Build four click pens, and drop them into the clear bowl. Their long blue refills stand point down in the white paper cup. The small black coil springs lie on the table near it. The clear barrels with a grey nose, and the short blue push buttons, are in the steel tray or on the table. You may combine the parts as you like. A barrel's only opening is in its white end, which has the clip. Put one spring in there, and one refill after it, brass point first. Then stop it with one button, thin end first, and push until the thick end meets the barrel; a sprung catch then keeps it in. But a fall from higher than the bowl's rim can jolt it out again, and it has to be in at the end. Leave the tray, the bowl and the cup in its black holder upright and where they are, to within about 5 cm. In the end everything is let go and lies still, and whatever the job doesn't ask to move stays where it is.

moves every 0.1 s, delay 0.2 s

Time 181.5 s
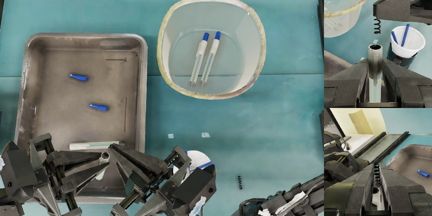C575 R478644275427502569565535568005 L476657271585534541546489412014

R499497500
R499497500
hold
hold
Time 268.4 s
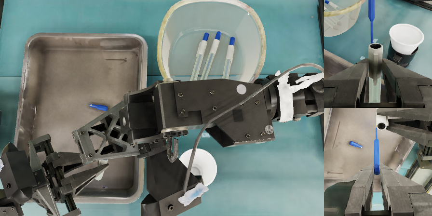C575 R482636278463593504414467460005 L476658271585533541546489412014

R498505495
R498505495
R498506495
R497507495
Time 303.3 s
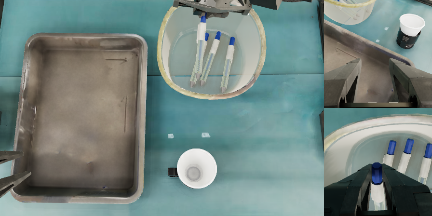C575 R523675354495598518600506494010 L444647268585534541546489412031

R497517500497499498490
R497516500497499498490
R497516501497499498490
R497517501497499498490
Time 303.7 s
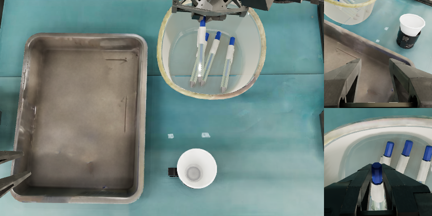C575 R523678354498599516600503497010 L444647268585534541546489412031

R497517500497499498490
R498515500497500499490
R498511500497501499490
R498509501
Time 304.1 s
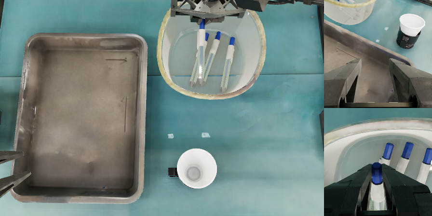C575 R523681354500599515600501499010 L444647268585534541546489412031

R498508500
R497508500
R497508499
R498506500
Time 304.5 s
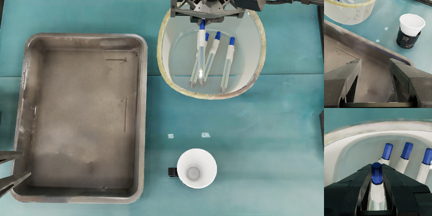C575 R523682354500599514600500499010 L444647268585534541546489412031

R499503501
R499502501
hold
hold
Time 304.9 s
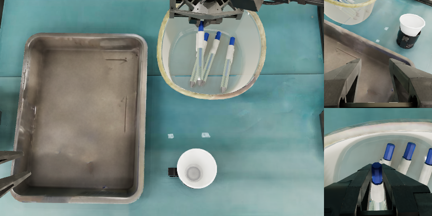C575 R523683355500599513600500498010 L444647268585534541546489412031

hold
hold
R500499499500500500524
R500499499500500500524
R500500499500500500518
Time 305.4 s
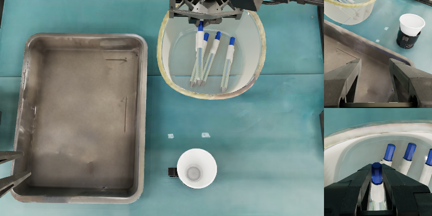C575 R523683355500599513600500498023 L444647268585534541546489412031

hold
hold
hold
hold
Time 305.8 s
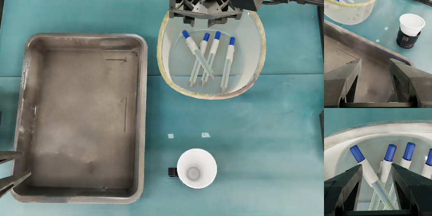C575 R523683355500599513600500498033 L444647268585534541546489412031

R501492500
R501484500
R499463501
R498445500
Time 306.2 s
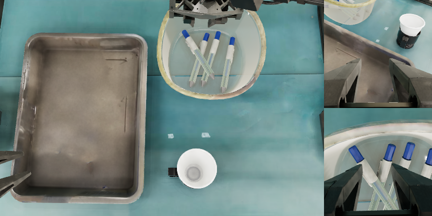C575 R523681354501599512600499498033 L444647268585534541546489412031

R500433497
R504431495501499501500
R513441480501497501500
R521453465501495501500
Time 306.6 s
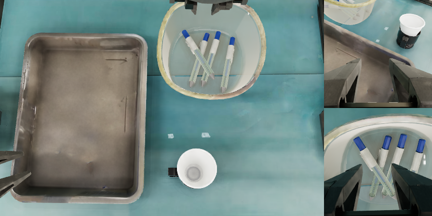C575 R524664354501599512600499497033 L444647268585534541546489412031

R524470458500493500500
R525485457500493499500
R525494460499493498500
R517497472500495499500
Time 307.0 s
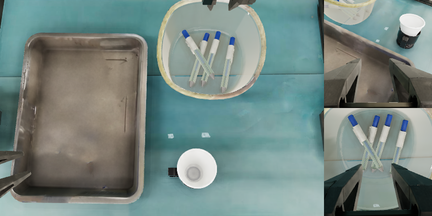C575 R531650343499599513600500503033 L444647268585534541546489412031

R517498473500495498500
R521499469500494498500
R524497464500493498500
R517499473500495498500
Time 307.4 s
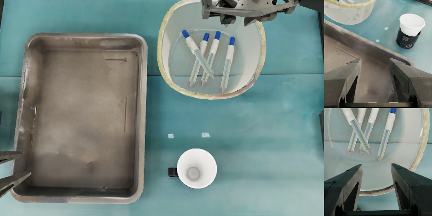C575 R537648333499599514600500509033 L444647268585534541546489412031

R516501476499495497500
R516502478499495497500
R516501477500495497500
R513502479500495497500
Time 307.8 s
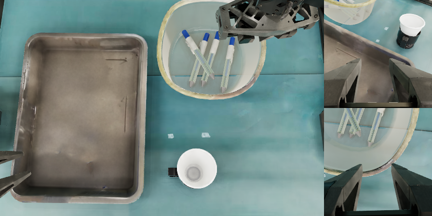C575 R543646325498599513599500515033 L444647268585534541546489412031

R511503482500496497500
R509504487500497498500
R509505489500497498500
R508505490500498497500
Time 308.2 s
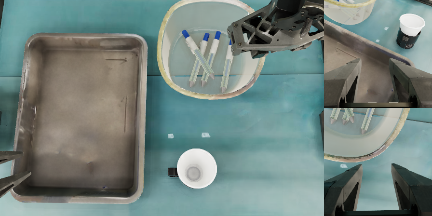C575 R546645319498599514598499520033 L444647268585534541546489412031

R507504490500498497500
R507505490499497497500
R507505491499497497500
R506506493499498497500
